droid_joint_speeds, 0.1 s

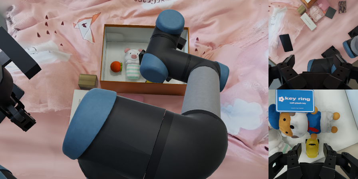R joints -195 -69 115 -126 -87 14, 502 -127 31, -16 9 -98, -47 -88 0, 49. L joints -213 -125 97 -62 -89 8, 242 157 462, 0 0 -100, -65 -76 0, 85. Camera 83 -93 1071, 33 3 -94, 8 -100 0

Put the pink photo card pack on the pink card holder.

[0.00, -0.41, -0.22, 0.55, -0.03, 0.05, 0.07, 0.00, 0.00, 0.00, 0.00, 0.00, 0.00, 0.00]
